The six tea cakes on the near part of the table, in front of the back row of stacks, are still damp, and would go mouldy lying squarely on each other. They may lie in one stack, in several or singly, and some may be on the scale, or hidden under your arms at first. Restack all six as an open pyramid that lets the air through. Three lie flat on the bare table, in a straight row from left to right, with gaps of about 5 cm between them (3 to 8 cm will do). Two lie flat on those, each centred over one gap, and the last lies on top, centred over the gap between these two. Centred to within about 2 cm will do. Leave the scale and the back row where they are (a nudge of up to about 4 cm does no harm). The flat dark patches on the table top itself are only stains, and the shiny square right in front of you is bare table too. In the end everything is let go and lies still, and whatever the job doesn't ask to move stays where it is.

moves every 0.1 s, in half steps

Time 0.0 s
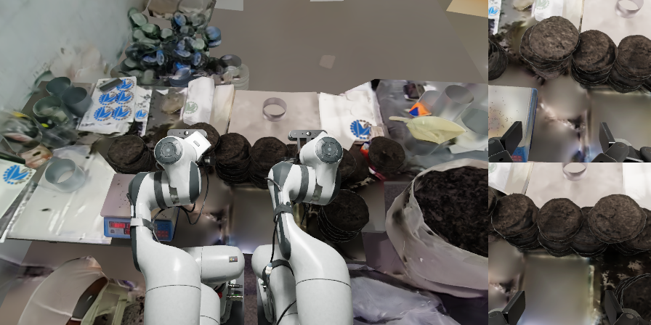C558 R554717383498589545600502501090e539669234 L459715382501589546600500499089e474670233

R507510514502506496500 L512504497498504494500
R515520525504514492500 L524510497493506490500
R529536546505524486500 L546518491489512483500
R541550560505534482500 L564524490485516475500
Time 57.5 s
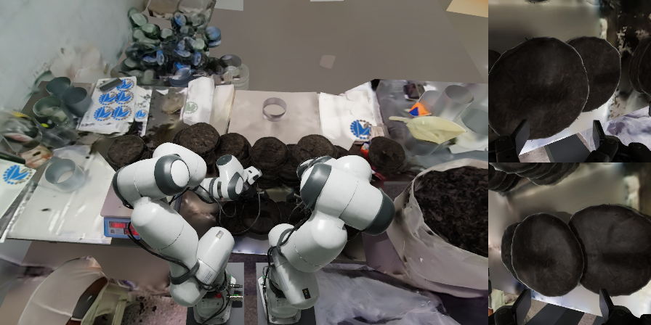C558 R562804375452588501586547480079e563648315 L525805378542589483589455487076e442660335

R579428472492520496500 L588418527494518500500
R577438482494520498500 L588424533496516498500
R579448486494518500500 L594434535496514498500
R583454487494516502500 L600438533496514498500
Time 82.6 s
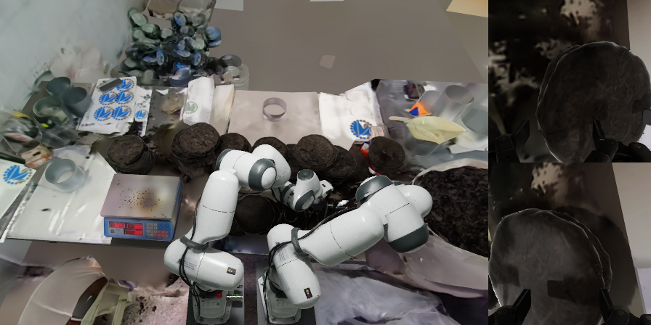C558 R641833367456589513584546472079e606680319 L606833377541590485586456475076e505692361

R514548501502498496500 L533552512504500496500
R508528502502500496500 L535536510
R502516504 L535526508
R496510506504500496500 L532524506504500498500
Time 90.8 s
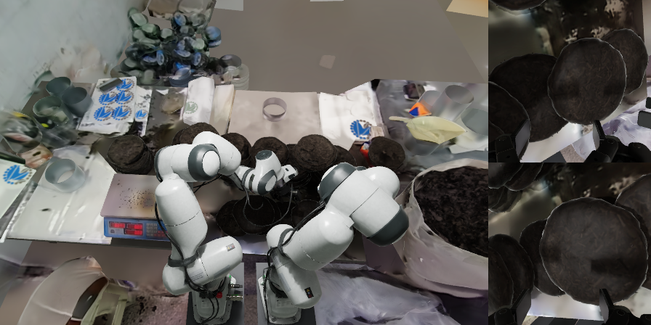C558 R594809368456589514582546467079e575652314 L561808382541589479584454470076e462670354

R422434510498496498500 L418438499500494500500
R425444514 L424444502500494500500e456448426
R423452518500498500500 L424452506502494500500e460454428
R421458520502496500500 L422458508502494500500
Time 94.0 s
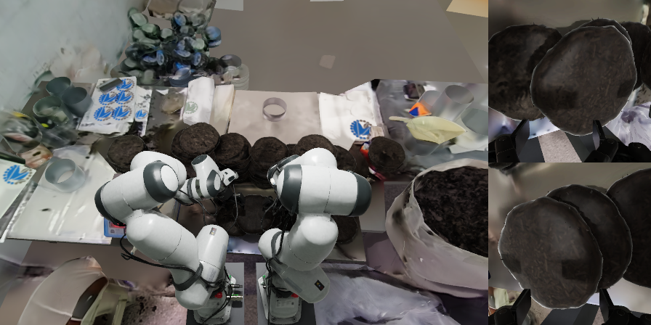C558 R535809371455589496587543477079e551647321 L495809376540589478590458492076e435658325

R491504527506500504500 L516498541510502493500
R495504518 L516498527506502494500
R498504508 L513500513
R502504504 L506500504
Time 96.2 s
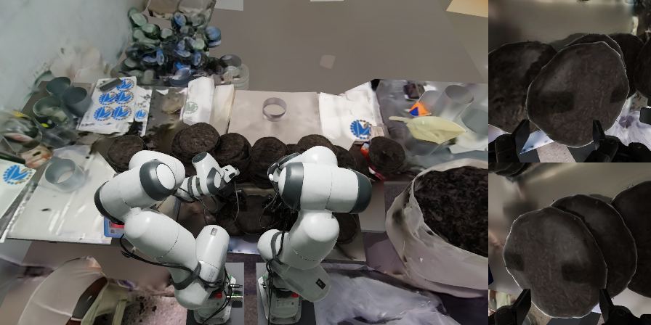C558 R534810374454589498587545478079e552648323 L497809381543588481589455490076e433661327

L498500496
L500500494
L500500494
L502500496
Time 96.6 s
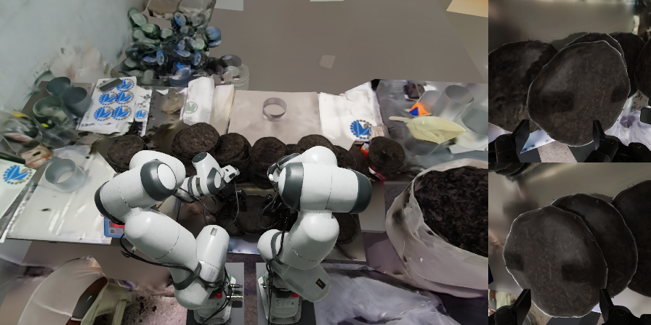C558 R534810374454589498587545478079e552648323 L497809380542589481589455490076e434660327

hold
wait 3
R502512506 L502512506
R503524510 L505526510500500498500
R503544512 L505546512
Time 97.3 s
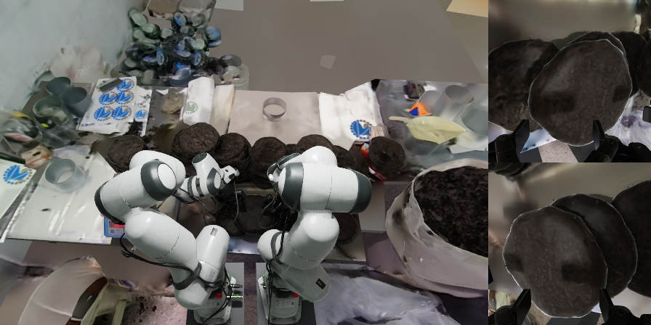C558 R534810374454589498587544478079e553649323 L496810380541589481589456490076e434661328

R503564512500502502500 L509562516500498498500
R499584512 L517574515
R495596512 L523580515498498494500
R493594512500498506500 L527578513498498492500
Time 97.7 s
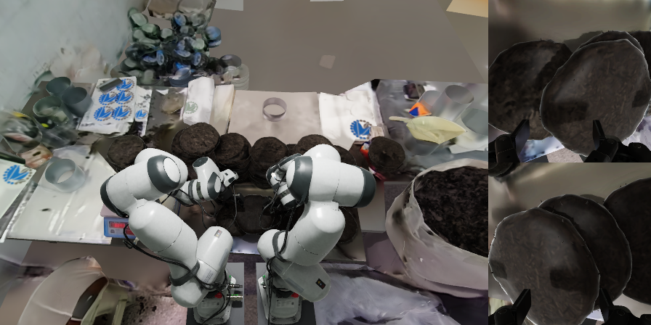C558 R535817374456590498587543477079e559652329 L494818380539590482590459488076e435664333

R493588512500498506500 L529574510496496492500
R493568512 L531558508496496492500
R491550513 L530544506496496492500
R489536513 L530530502498498494500
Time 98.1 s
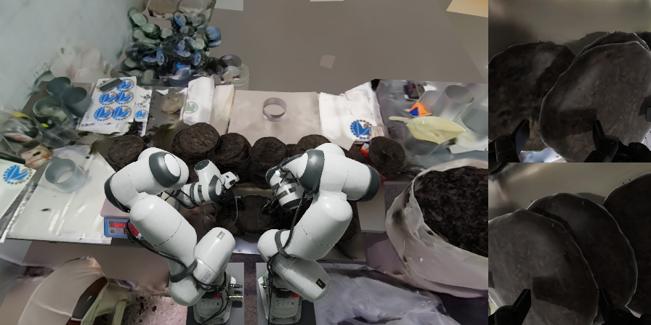C558 R533824375454589498586545476079e566658337 L496823380540590482590458489076e433668339

R489526511 L530524498498498494500
R488522509 L530520496
R486522507 L532520492
R484522507 L536520490496496496500
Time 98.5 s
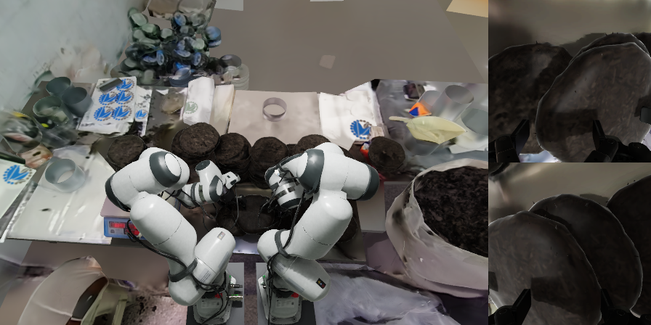C558 R532824376454589498586545476079e566659338 L497824381540590482590457489076e434669340

R482522507 L539518490496496496500
R480522505 L543518488496498494500
R478522505500498504500 L543518488496498492500
R474520503500498506500 L543518488496498492500
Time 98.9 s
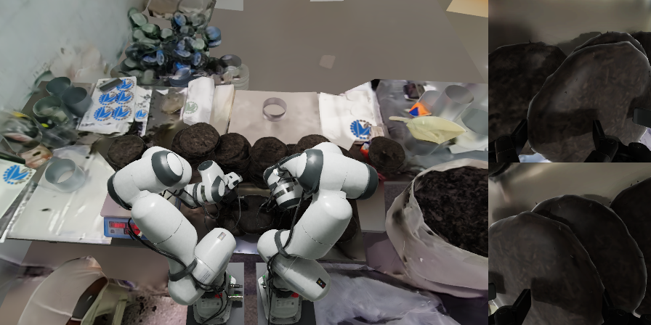C558 R531824376454589499586544476079e566659338 L500824380540590482590458489076e435669341

R468520504500496508500e510524528 L543518488495496490500
R456518504499496510500e510524530 L551516487495496488500
R446518505499494512500 L557516485493496486500
R434516504497492516500 L569514482493496484500
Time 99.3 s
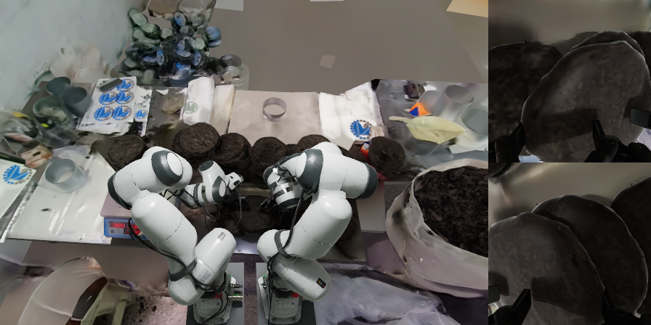C558 R531824376454589499586544476079e565659338 L501824380541590482590457489076e434669341

R422512504497492520500 L581514477493496482500
R420504502495492520500 L581506475491496482500
R420496498495492520500 L581498474491496482500
R420476494493490520500 L581478474489496483500
R421456490493490518500 L579458472489496483500
R425438488493490518500 L581440472489498483500
R427426486491488517500 L582428469489500483500
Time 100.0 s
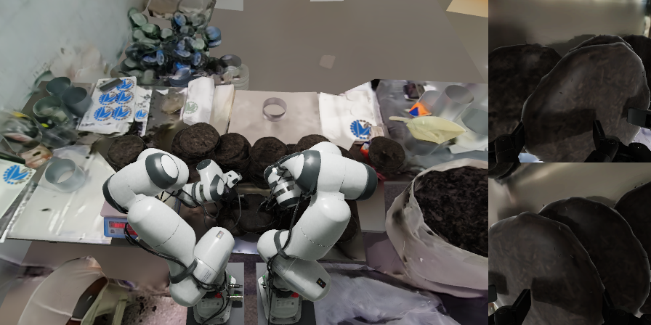C558 R530822377453588500586546476080e564657336 L500821381543589482589455490076e432668338

R429430482491488515500 L584436465489500485500
R429440480491488513500 L584448463489502487500e503488486
R429460480491488513500 L584466463489502487500e506498502
R429474480491490515500 L582478463489502487500
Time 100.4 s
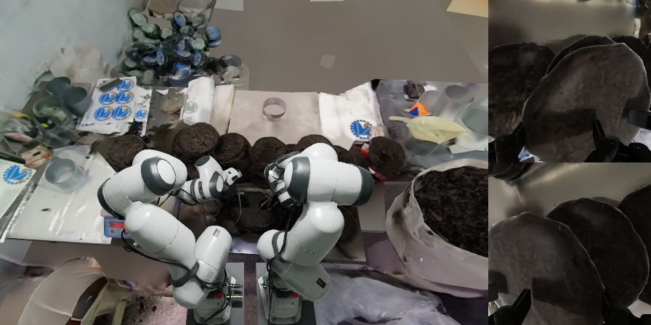C558 R530814377453588500586545477080e556651328 L501813380543589482589455491076e432664332

R427484484491490515500 L582486467491502486500
R427488488491490517500 L581488472491504484500
R427490490491490517500 L581488474491502484500
R427488492491490517500 L581488475491502484500
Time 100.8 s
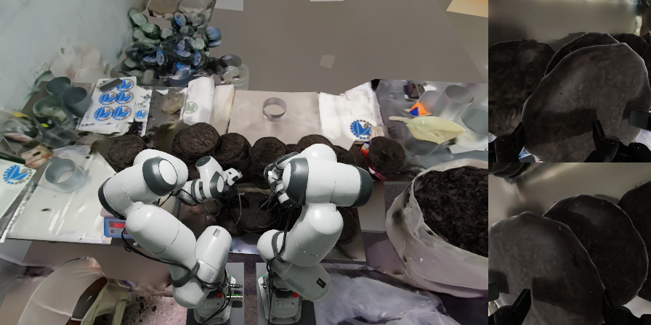C558 R530814376453589499586545477080e555651327 L501813379542589482589456491076e433663331

R427488492491490517500 L581488477491502484500
R427488492491490517500 L581488477491502484500
R448480493491490517500 L601482476491502484500
R467472492489490519500 L621474477493500484500
R494464492489492519500 L645466480493500484500
R486468495491492519500 L639470480493500486500
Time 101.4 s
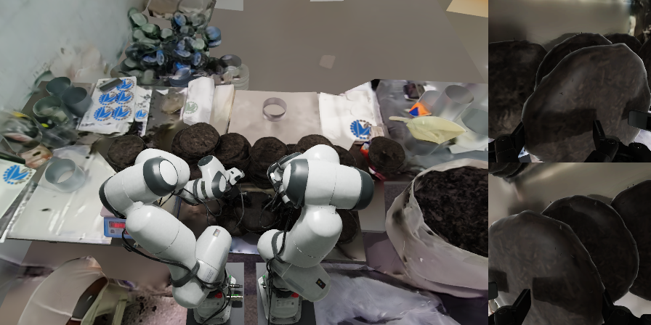C558 R535812375453588498586545477080e555650325 L505811379543588482589455491076e434663332

R498468498493494518500 L649470484493500488500
R504472500493492518500 L656474487493498488500
R488478501493490518500 L639478486493498486500
R496480502493490518500 L648478492493498486500
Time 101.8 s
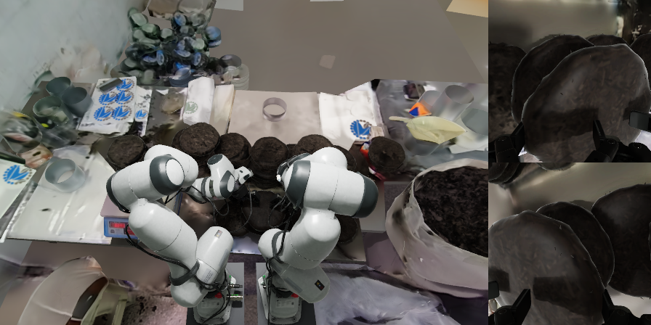C558 R544810375453588499586545476080e556649322 L514810379543589482589455490076e438662334

R502486504493490518500 L656482493493498484500
R488488503493490518500 L642482494493498484500
R496494502493490520500 L654486497491498482500
R504498502493490520500 L662490497491496482500
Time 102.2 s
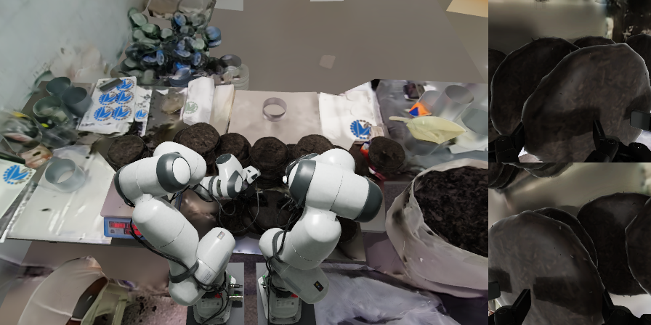C558 R551809375453588499586545476080e558649321 L521809380542589482589456489076e442662337

R488500501493490520500 L646492496491496480500
R498504500493490520500 L658492495491496480500
R506514500493488520500 L666498493491496480500
R492516498493488520500 L652498494489494479500
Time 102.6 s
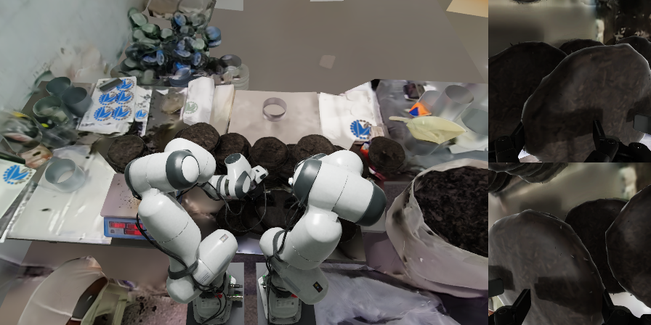C558 R561807375453588499586545476080e561649320 L531809380541589483589457488076e448663342

R504522500495490520500 L662502493489494479500
R484522499495490520500 L642500492489494479500
R488534499495490518500 L646514492489494481500
R492546496495488518500 L648524492489494481500
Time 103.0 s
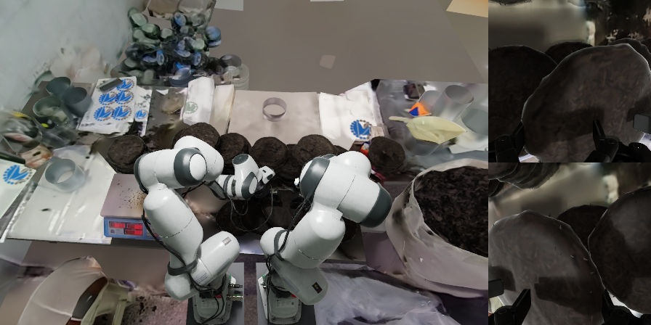C558 R568809376453588499586545476080e565651321 L538810381541589483589457488076e453664346

R482544497495488518500 L638522490489494481500
R474550495495488518500 L628528489491496480500
R464554496495490516500 L615532488491498480500
R454554495495488516500 L606536488491498482500
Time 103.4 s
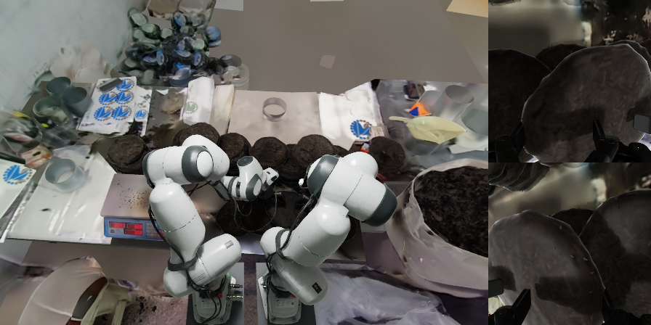C558 R572813376453588500586546476080e571654324 L543814381542589483589456488076e456667350

R448554495493488516500 L600536488491498482500
R446550493493488516500 L597534487493500482500
R444548493493488516500 L595530487493500482500
R443544491495488516500 L593526487493500484500
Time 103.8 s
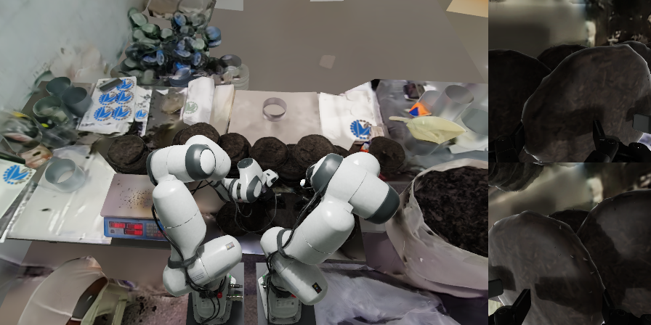C558 R573817376452588499585546476080e574656327 L543819381542589483589456489076e457671353

R445542491495488514500 L591524485493500484500
R445538491495488514500 L591524485495502484500
R445538489495488514500 L591522485495502484500
R445538489495488514500 L591524485495502484500
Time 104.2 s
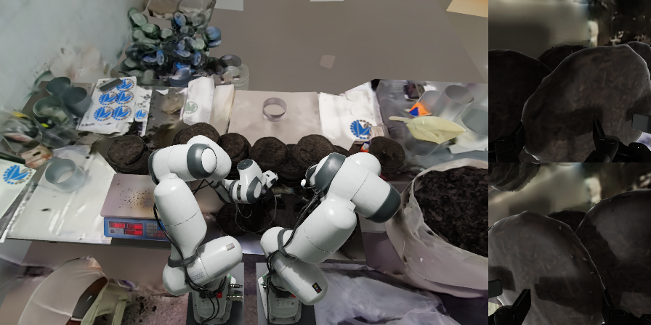C558 R573820376453588499585546476080e576658328 L543821381542589483589456490076e458672355

R443538489495488514500 L589524485495502486500
R443536489495488514500 L589522485495502486500
R441534489493488514500 L589520483495502486500
R441530489493488514500 L589516483495502486500
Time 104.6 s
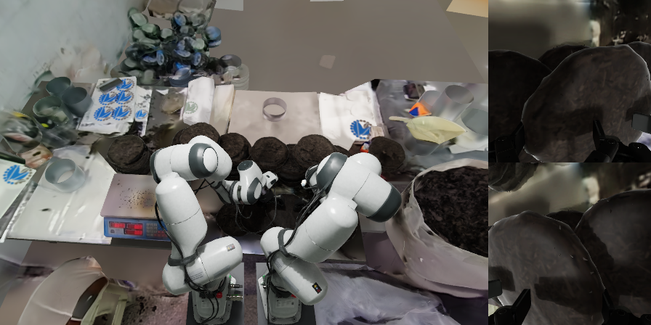C558 R573822377453588500585546476080e578659329 L543823381542589483589456490076e458674356

R441526489493488514500 L589512483495502486500
R441524487493488514500 L589510483493502486500
R441524487495488514500 L589510483493502484500
R441524487493488514500 L589510483493502486500
R439524487493488514500e506522530 L587510483493502486500
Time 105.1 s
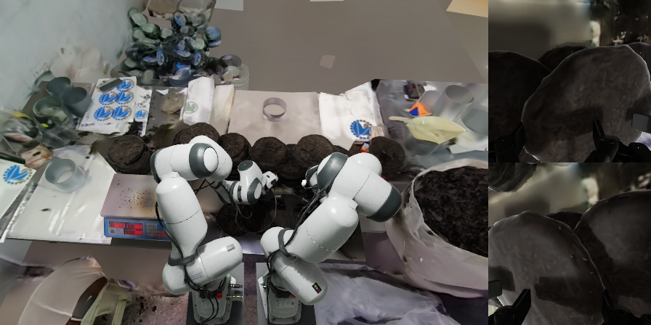C558 R573822377453588500585546476080e578660329 L544823381543589483589455490076e459674357

R439524487493488514500 L587510481493502486500
R439522487493488514500 L587510481493502486500
R437522487495488516500 L585508483495502486500
R437522487495490516500 L585510481493502486500
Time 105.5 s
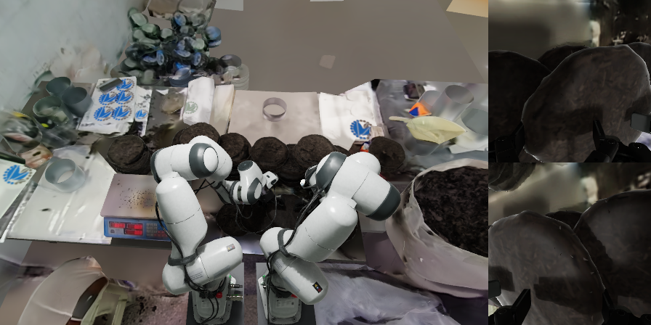C558 R573823377453588499586545476080e578660330 L544823381543589483589455490076e459674357

R435524488495490516500 L585514479493502486500
R451522489495492512500 L563510484493502488500
R467518490497492510500 L543508488494502492500
R492514492498494504500 L518504495494502496500
R516510495500494500500 L490500501494502498500
R520496495 L486488503494502500500
